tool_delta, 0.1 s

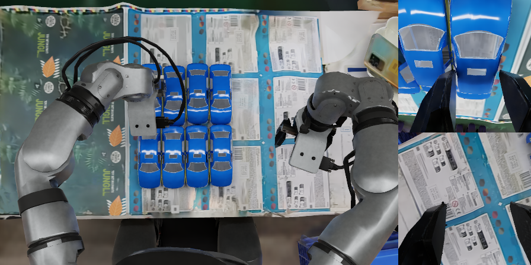R 206 775 70, -13 91 -40, -94 1 33, 59. L -72 818 195, 6 98 17, -100 7 -1, 41. Camera 865, 3 99 13, 100 -3 0

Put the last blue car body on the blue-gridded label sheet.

R500500500500500500501 L503500503499501500512
